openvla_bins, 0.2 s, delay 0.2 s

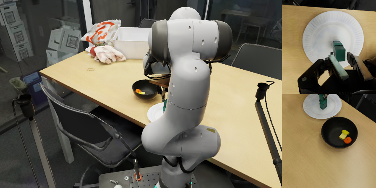R 142 37 1237, 1 82 57, -83 -31 46, 41. Camera 842, -1 -82 -57

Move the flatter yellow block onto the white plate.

128 117 121 128 128 128 120
